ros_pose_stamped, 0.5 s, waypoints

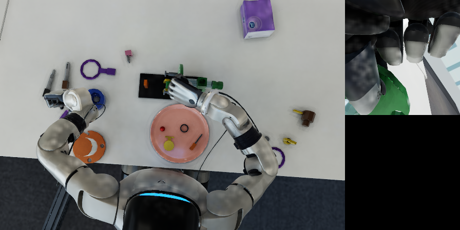R 325 -8 130, 73 9 -68, 5 -100 -7, 9, tips -9 -87 121, -11 -108 121, -1 -82 78, 13 -84 73, 29 -88 66. L 204 356 21, -47 3 -88, 52 82 -24, 29, tips 20 69 134, 19 111 132, 20 80 83, 32 82 74, 44 86 63. Camera 132 -11 899, 12 2 -99, 13 -99 0
right_pose: {position: {x: 0.3252, y: -0.0081, z: 0.1303}, orientation: {x: -0.915, y: -0.010, z: -0.400, w: 0.044}}
right_gripper: {position: 0.0087}
right_thumb: {thumb_x: -0.0087, thumb_y: -0.0867, thumb_z: 0.1209}
right_index: {index_x: -0.0111, index_y: -0.1079, index_z: 0.1208}
right_middle: {middle_x: -0.0013, middle_y: -0.0823, middle_z: 0.0778}
right_ring: {ring_x: 0.0131, ring_y: -0.0844, ring_z: 0.0734}
right_little: {little_x: 0.0285, little_y: -0.0884, little_z: 0.0663}
left_pose: {position: {x: 0.2043, y: 0.3561, z: 0.0215}, orientation: {x: -0.294, y: -0.925, z: 0.058, w: 0.235}}
left_gripper: {position: 0.0294}
left_thumb: {thumb_x: 0.0202, thumb_y: 0.0690, thumb_z: 0.1336}
left_index: {index_x: 0.0185, index_y: 0.1110, index_z: 0.1324}
left_middle: {middle_x: 0.0195, middle_y: 0.0801, middle_z: 0.0825}
left_ring: {ring_x: 0.0321, ring_y: 0.0824, ring_z: 0.0742}
left_little: {little_x: 0.0443, little_y: 0.0858, little_z: 0.0632}

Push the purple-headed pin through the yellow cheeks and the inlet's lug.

right_pose: {position: {x: 0.3254, y: -0.0082, z: 0.1304}, orientation: {x: -0.915, y: -0.009, z: -0.400, w: 0.044}}
right_gripper: {position: 0.0000}
right_thumb: {thumb_x: -0.0087, thumb_y: -0.0866, thumb_z: 0.1209}
right_index: {index_x: -0.0111, index_y: -0.1076, index_z: 0.1207}
left_pose: {position: {x: 0.1988, y: 0.3565, z: 0.0119}, orientation: {x: -0.291, y: -0.926, z: 0.061, w: 0.233}}
left_gripper: {position: 0.0253}
left_thumb: {thumb_x: 0.0202, thumb_y: 0.0689, thumb_z: 0.1336}
left_index: {index_x: 0.0185, index_y: 0.1111, index_z: 0.1324}
